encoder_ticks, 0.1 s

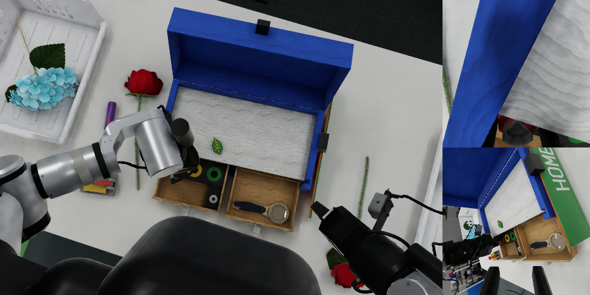R joints 5 -15 -19 -126 -66 80 -69, 261 -190 215, 43 63 -65, -24 -61 -75, 37. L joints -39 35 -45 -92 38 79 9, 283 147 58, -1 -3 -100, 50 -87 2, 46. Camera 168 -9 1071, 19 6 -98, 30 -95 0
2105,1875,1837,611,1296,2959,1258,37,1605,2448,1541,997,2476,2951,2155,46

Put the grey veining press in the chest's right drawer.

2105,1875,1837,611,1296,2959,1258,38,1602,2466,1548,950,2487,2986,2138,46
